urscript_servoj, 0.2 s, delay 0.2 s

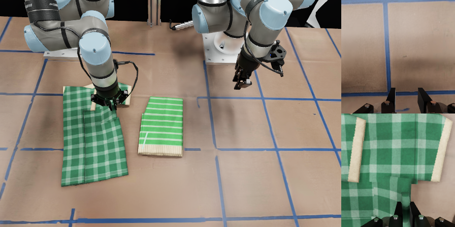R joints 102 -82 127 -135 -90 182, 402 -150 59, 0 1 -100, -17 99 1, 11. L joints -78 -73 -133 -65 90 -76, 349 312 151, 0 0 -100, 100 -3 0, 32. Camera 860 6 810, -50 7 -86, 3 100 7
servoj([1.7842, -1.4295, 2.2079, -2.3610, -1.5718, 3.1840]) # right
rq_move(222) # right
servoj([-1.3632, -1.2678, -2.3138, -1.1262, 1.5701, -1.3310]) # left
rq_move(163) # left

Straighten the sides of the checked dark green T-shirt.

servoj([1.6828, -1.4971, 2.2173, -2.2974, -1.4961, 3.0824]) # right
rq_move(255) # right
